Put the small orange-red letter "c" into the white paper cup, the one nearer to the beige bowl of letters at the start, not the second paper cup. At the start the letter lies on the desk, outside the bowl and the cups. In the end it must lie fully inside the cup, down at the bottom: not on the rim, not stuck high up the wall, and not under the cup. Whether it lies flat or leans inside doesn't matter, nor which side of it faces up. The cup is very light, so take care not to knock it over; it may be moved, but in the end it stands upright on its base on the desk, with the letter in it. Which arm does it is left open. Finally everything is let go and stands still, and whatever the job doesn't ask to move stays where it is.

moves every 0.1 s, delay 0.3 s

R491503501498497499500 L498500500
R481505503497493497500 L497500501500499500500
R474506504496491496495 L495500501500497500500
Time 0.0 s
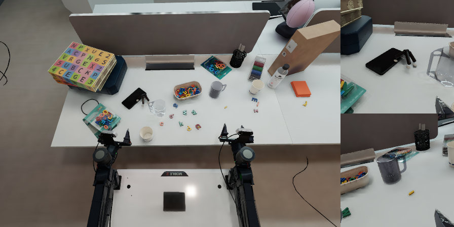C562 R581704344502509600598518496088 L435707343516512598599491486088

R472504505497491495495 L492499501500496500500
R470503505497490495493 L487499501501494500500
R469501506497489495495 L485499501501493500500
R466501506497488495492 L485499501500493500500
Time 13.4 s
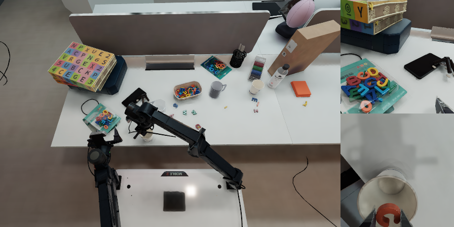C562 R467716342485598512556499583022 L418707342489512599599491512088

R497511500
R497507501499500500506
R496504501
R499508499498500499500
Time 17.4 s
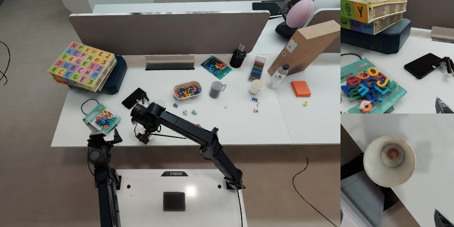C562 R476707336485598511556499583087 L418707342489512599599491512088

hold
hold
hold
hold
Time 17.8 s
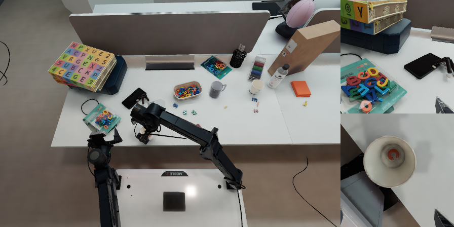C562 R476707336485598511556499583087 L418707342489512599599491512088

hold
hold
hold
hold
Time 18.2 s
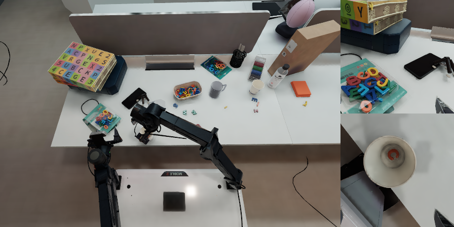C562 R476707336485598511556499583087 L418707342489512599599491512088

hold
hold
hold
hold
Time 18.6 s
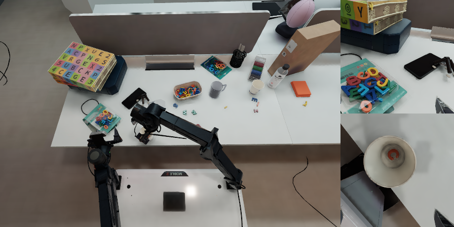C562 R476707336485598511556499583087 L418707342489512599599491512088

done
